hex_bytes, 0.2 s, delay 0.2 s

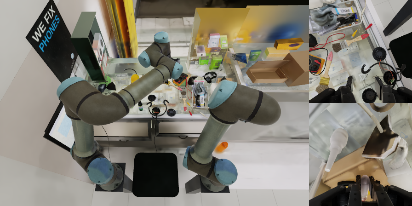R 500 1011 693, 37 82 44, -77 1 63, 17. L 77 844 695, 16 98 -7, -39 0 -92, 43. Camera 1090, -1 85 52, 100 1 0

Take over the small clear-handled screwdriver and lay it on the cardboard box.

800800800800800800A1D800800800800800800862
